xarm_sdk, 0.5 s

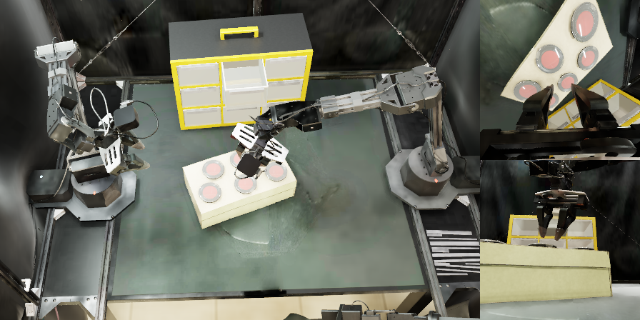R 8 42 142, 11 28 -95, 43 85 30, 43. L -56 305 264, 14 -68 -72, 97 23 -2, 61. Camera -747 101 1264, 56 -3 -83, -4 -100 0
right.set_servo_cartesian([7.9, 42.4, 141.5, 162.7, -1.6, 153.9])
right.set_gripper_position(610)
left.set_servo_cartesian([-56.0, 305.1, 264.4, -178.3, 44.1, 104.2])
left.set_gripper_position(850)

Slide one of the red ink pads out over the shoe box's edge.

right.set_servo_cartesian([-3.2, 56.0, 137.5, 172.0, 2.6, 174.4])
right.set_gripper_position(594)
left.set_servo_cartesian([-58.6, 302.4, 267.7, -179.2, 44.9, 103.6])
